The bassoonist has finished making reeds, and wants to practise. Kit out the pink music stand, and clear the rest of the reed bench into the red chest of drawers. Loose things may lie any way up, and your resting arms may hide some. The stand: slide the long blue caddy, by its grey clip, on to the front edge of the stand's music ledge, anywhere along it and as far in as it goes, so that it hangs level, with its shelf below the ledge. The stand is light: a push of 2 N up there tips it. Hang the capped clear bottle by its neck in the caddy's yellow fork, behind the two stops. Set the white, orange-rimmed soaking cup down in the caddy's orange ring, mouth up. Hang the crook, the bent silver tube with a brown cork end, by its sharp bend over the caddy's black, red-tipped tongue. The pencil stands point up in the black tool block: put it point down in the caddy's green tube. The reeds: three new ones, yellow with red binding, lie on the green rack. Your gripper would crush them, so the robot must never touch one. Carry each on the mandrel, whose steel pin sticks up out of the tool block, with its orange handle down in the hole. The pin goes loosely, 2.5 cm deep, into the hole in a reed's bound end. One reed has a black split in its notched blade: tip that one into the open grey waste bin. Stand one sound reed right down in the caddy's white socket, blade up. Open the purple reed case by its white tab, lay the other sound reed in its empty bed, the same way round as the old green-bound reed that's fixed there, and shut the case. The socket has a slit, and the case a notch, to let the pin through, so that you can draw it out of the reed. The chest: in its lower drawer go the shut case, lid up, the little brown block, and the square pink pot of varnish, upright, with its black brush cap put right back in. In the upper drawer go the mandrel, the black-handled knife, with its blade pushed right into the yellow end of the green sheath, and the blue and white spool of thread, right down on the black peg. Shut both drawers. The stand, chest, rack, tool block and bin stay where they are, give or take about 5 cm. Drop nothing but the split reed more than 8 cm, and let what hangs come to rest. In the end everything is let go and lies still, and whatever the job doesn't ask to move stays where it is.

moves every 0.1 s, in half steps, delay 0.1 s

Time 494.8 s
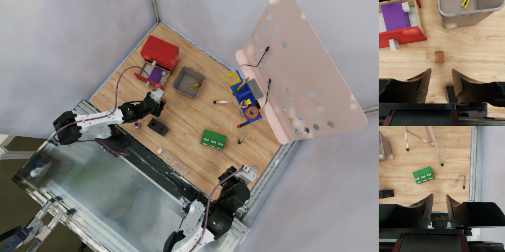C581 R550703231542568560582500442034 L460755321544569558581497442056

L490520512501494504500
L490516507499494504500
L489512503498496506500
L487512500498496506500
L486514498498496508500
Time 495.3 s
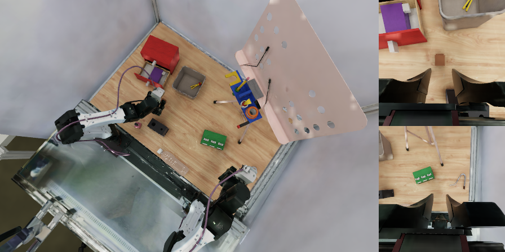C581 R550703231542568560582500442034 L461756323544568559582496443056

L486514498498496508500
L486514498498496508500
L486514498498496508500
L486512498498496506500
L488512499498496506500
L488510499498496506500
L488510499498496506500
L488508499498498506500
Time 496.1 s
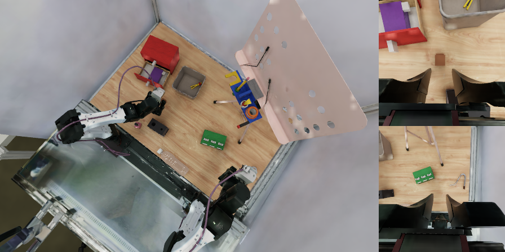C581 R550703231542568560582500442034 L461757323543568559582496443056

L488508499
L488508499
L488508499
L488508499
L488508499
L488508499
L490506497
L492506498
L494502498
L496502501
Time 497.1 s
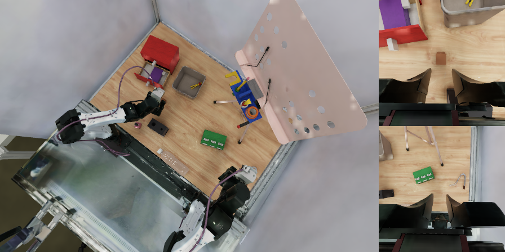C581 R550703231542568560582500442034 L460757322542570558583497444056

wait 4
L507512512
L513522520
L517528526
L521516521
L526504518504504493500
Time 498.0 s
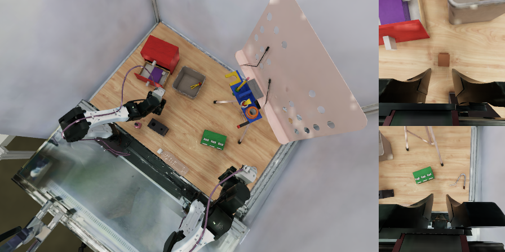C581 R550703231542568560582500442034 L459762325537572558584500446056

L528500517505506491500
L527504516504506493500
L525506514504506493500
L526504512504508493500
L526502512502508492500
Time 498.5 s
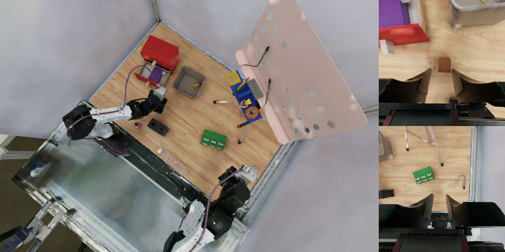C581 R550703231542568560582500442034 L460765327537571560585500447056

L526504512502508494500
L524500509502508494500
L524496505502508494500
L524490503502508492500
L524488503502506492500
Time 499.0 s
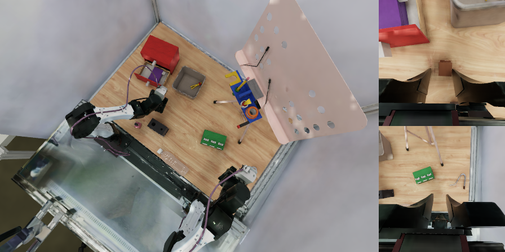C581 R550703231542568560582500442034 L461767329537571560585501447056

L522488502502506492500
L521490500502506492500
L521488500502506492500
L521490500502506494500
L519490499502506494500
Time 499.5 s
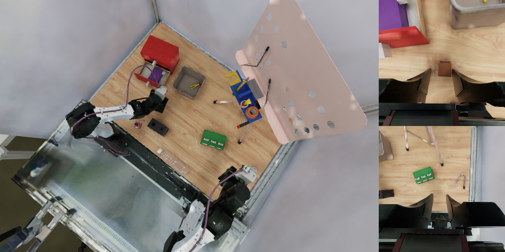C581 R550703231542568560582500442034 L461767329538571560585500447056

L519490499502506494500
L519490499502506494500
L519490499502506494500
L519490499502506494500
L519490499500506494500
L517492499500506494500
L515494500501506496500
L512494501
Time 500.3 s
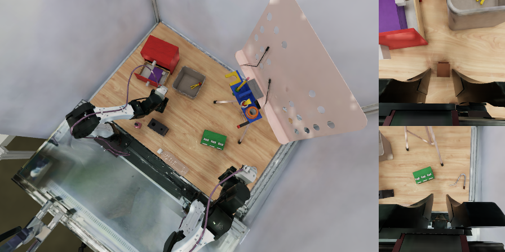C581 R550703231542568560582500442034 L462766329540570559584499445056

L508494500
L508496500
L506496500
L506496500
L506496500
L506496500
L506496500
L506496500
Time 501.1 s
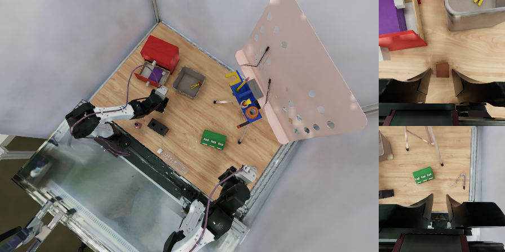C581 R550703231542568560582500442034 L463766329541570559583499445056

L506496500
L506496500
L504496501
L504496501501500498460
L504496501501500498460
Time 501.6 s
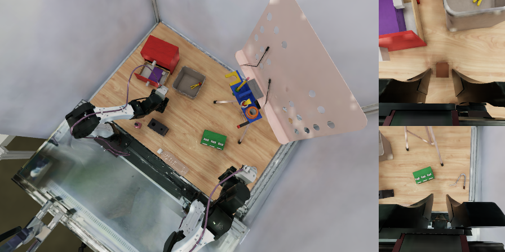C581 R550703231542568560582500442034 L463766329541570559583499444050

L504496501500500500460
L504498501500500500469
L504496501500500500469
L504498501500500500469
L504496501
L504496501
L504496501
L504496501
L504496501
L504496501
L504496501
L504496501
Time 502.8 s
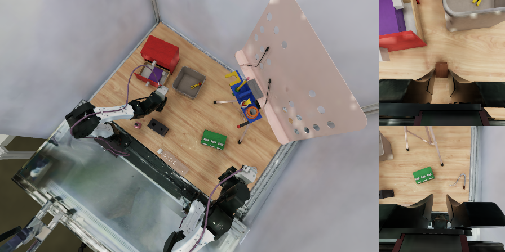C581 R550703231542568560582500442034 L463766329541569559583498444032

L502498501
hold
L496504499
L496504499
L496502499
L496502499
L496502499
L496502499
L496502499
L496502499
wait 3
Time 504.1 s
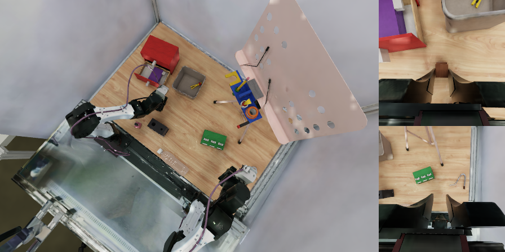C581 R550703231542568560582500442034 L464765329541569559583498444032

hold
hold
L500472500
L500444500
L492416498
L485394496
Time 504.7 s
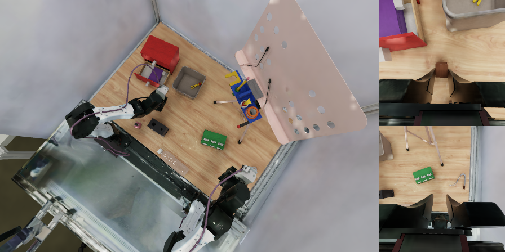C581 R550703231542568560582500442034 L464761329540570559583499444032

L457396519501494498490
L432408540497492503490
L425434565494490507490
L430454569493494508490
L447466561493500508490
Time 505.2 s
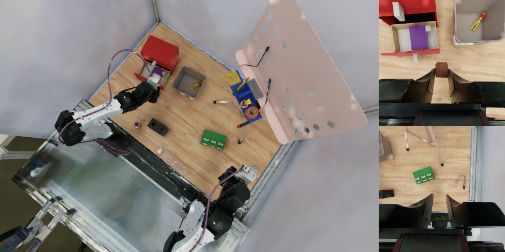C581 R550703231542568560582500442034 L456744338538568563587497450032

L468478539494504507490
L474480547494504505490
L474484555495504503490
L467482571495500503490
L474482559
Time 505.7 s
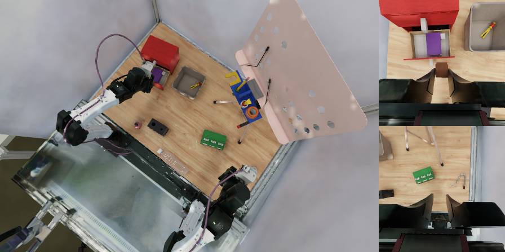C581 R550703231542568560582500442034 L448738349534571562588498453032

L481484559
L482486561498504501490
L477486579498500501490
L481488565
L484494562
